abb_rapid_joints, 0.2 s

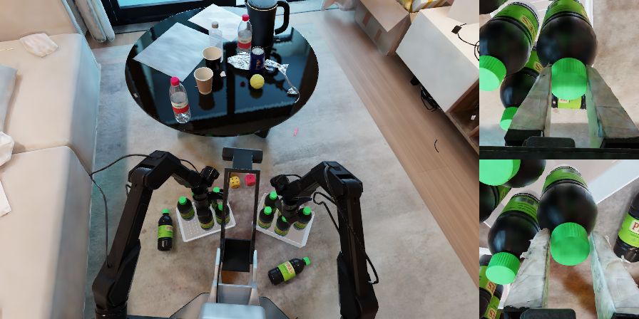R joints 29 105 -67 4 -28 74, 334 -196 199, 3 -10 -99, -83 -55 3, 30. L joints -31 110 -80 12 23 58, 340 153 203, -1 1 -100, -97 -22 1, 30. Camera -80 -4 1309, 53 2 -85, 6 -100 2
T_ROB_R: MoveAbsJ [28.7,104.7,-67.5,3.7,-28.3,74.0], vmax, fine, tool0;
T_ROB_R: g_MoveTo 30.3;
T_ROB_L: MoveAbsJ [-31.1,109.6,-80.0,12.5,23.3,57.6], vmax, fine, tool0;
T_ROB_L: g_MoveTo 29.7;

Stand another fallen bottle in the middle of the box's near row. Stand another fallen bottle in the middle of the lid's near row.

T_ROB_R: MoveAbsJ [28.0,106.4,-67.7,0.7,-27.6,73.2], vmax, fine, tool0;
T_ROB_R: g_MoveTo 19.2;
T_ROB_L: MoveAbsJ [-30.3,111.5,-79.9,10.5,22.9,58.2], vmax, fine, tool0;
T_ROB_L: g_MoveTo 18.9;
